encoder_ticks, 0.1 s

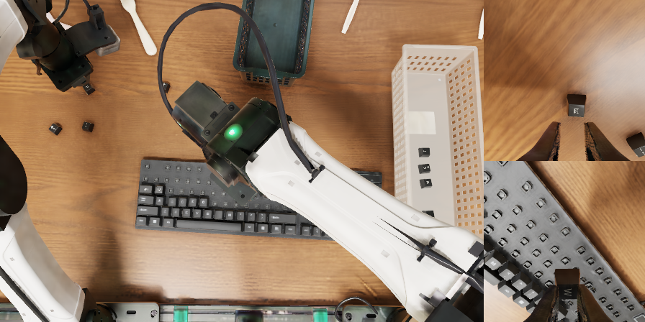R joints 48 107 80 -61 4 -2, 248 1 100, 6 -2 -100, 76 -65 6, 14. L joints 7 128 101 -60 0 60, 431 318 51, 3 2 -100, -79 -62 -4, 19. Camera 133 3 719, 21 2 -98, 1 -100 -2
2594,3263,2960,1355,2089,2026,14,2130,3501,3195,1366,2044,2735,19

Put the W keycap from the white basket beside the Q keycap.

2676,3430,3173,1331,2097,1897,7,2141,3523,3214,1360,2050,2758,17
